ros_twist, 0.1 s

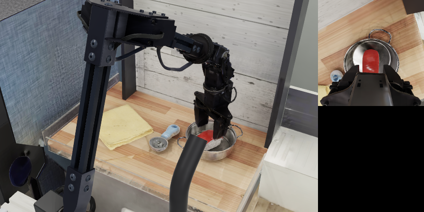R 342 -52 51, 1 -1 -100, -46 -89 0, 44. Camera -226 -240 532, 71 38 -59, 47 -88 0

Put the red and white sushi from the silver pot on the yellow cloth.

twist: {linear: {x: -0.007, y: 0.004, z: -0.009}, angular: {x: 0.00, y: 0.00, z: 0.00}}
gripper: {position: 0.045}
